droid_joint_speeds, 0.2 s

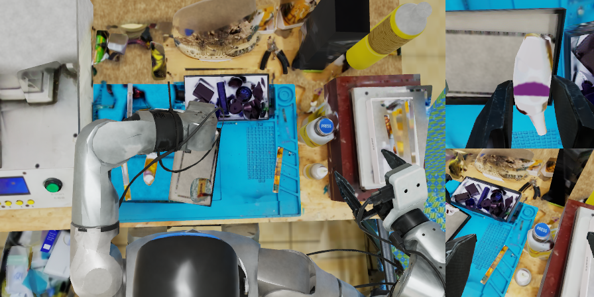R joints 36 -63 -98 -34 66 83 58, 164 -278 269, 75 33 -57, 39 -92 -3, 82. L joints -109 17 -101 4 111 -63 32, 240 -13 54, -3 1 -100, 99 -16 -3, 25. Camera 146 -1 901, 7 -8 -99, -1 -100 8

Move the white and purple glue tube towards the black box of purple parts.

[0.00, 0.00, 0.00, 0.00, 0.00, 0.00, 0.00, 0.00, 0.00, 0.01, 0.01, 0.00, 0.00, 0.00, -0.01, 0.79]
